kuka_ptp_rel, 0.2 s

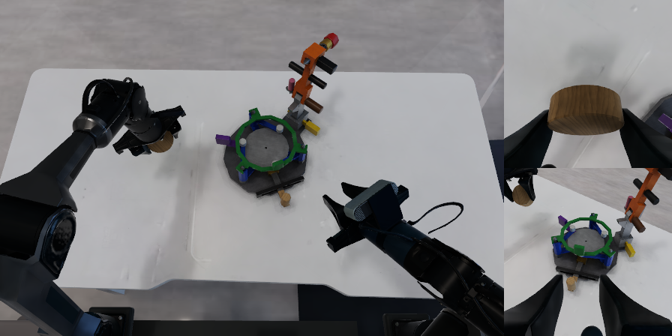R joints 43 50 -31 -21 19 23, 223 -132 229, 68 50 -53, 60 -80 0, 31. L joints -13 105 -78 -1 57 -44, 385 219 111, 16 -5 -99, 52 -84 13, 59. Camera 2 1 852, 40 2 -92, 2 -100 -1

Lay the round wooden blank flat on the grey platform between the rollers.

L: PTP_REL {A1 -2.52, A2 2.72, A3 -4.46, A4 -6.65, A5 0.22, A6 -12.78}
L: GRIP(18.8)
